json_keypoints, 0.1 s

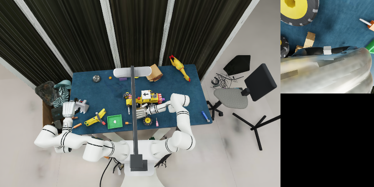R 327 0 58, 32 15 -94, -35 94 3, 15, tips -5 93 117, -20 109 146, -18 82 83, -33 77 73, -53 77 67. L 351 432 241, 58 -34 -74, 81 12 58, 43, tips -4 87 142, 13 125 161, 19 77 104, 39 77 99, 54 76 80. Camera -154 7 1356, 45 -3 -89, -6 -100 0
{"right": {"points": [288.4, -17.8, 170.6, 333.1, -16.3, 57.9, 321.0, 16.3, 58.9], "thumb": [-4.9, 93.3, 116.5], "index": [-19.6, 108.6, 145.6], "middle": [-18.0, 82.2, 82.6], "ring": [-32.6, 77.3, 73.1], "little": [-52.5, 77.2, 67.4]}, "left": {"points": [281.4, 472.3, 329.9, 376.6, 435.8, 259.4, 326.2, 428.0, 223.1], "thumb": [-3.6, 87.0, 142.5], "index": [13.3, 125.0, 161.1], "middle": [19.5, 76.8, 104.5], "ring": [39.0, 77.0, 98.8], "little": [54.2, 75.6, 80.5]}}

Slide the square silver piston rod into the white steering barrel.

{"right": {"points": [290.2, -21.7, 170.6, 332.5, -13.4, 58.2, 325.6, 5.4, 58.8], "thumb": [-4.9, 93.3, 116.6]}, "left": {"points": [281.3, 472.3, 329.8, 379.6, 436.2, 261.4, 322.8, 427.6, 220.7], "thumb": [-3.6, 87.3, 142.2], "index": [13.4, 124.3, 161.0], "ring": [39.0, 76.9, 98.6]}}
